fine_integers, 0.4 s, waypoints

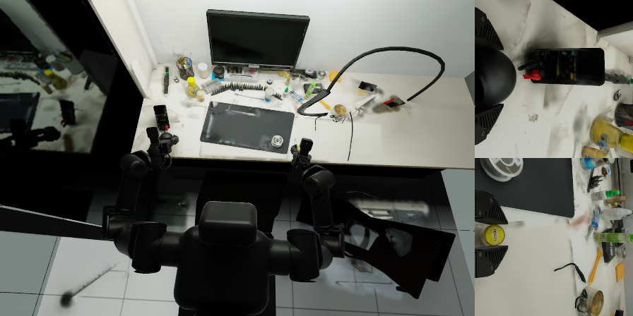R 526 -336 41, 73 -14 -67, -18 -98 0, 30. L 539 353 46, 68 13 -73, 19 -98 0, 71. Camera -2 -25 1170, 37 1 -93, 5 -100 2
52581,-33649,4106,27895,-2572,12504,2951,53908,35274,4624,-28411,-2793,-11326,7111

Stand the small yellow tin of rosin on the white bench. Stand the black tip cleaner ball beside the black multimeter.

52392,-33976,3296,27848,-2687,12483,1462,53639,36279,3528,-28363,-3027,-11154,5661
